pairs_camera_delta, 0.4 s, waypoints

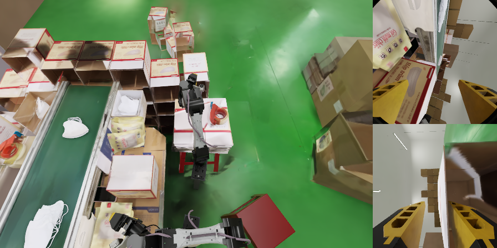R 64 -319 1358, 49 -75 45, -1 51 86, 39. L -273 390 820, -80 -30 51, -30 -53 -79, 93. Camera 1135, 0 -52 -86

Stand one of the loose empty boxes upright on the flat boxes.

R: position x=+6 y=+0 z=+12 rotation rx=-1.7 ry=+0.5 rz=-0.3 grip=-1 | L: position x=+0 y=+0 z=+0 grip=+1
